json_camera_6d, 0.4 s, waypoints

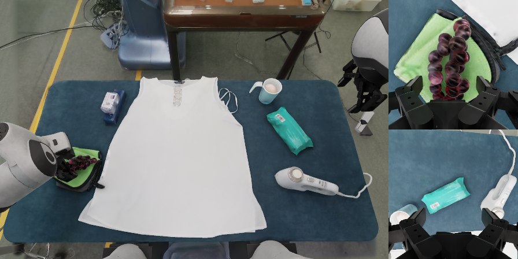R 448 -94 610, 2 43 90, 4 90 -43, 85. L -473 141 795, 1 39 92, 52 78 -34, 81. Camera 837, -1 -39 -92
{"right": {"position": [0.448, -0.094, 0.610], "rotation": [0.999, -0.044, -0.005, 0.037, 0.900, -0.435], "gripper": 0.085}, "left": {"position": [-0.473, 0.141, 0.795], "rotation": [0.853, -0.484, 0.196, 0.522, 0.781, -0.343], "gripper": 0.081}}

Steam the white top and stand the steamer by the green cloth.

{"right": {"position": [0.448, -0.094, 0.610], "rotation": [0.999, -0.044, -0.005, 0.037, 0.900, -0.434], "gripper": 0.085}, "left": {"position": [-0.462, 0.121, 0.750], "rotation": [0.860, -0.475, 0.184, 0.509, 0.788, -0.347], "gripper": 0.085}}
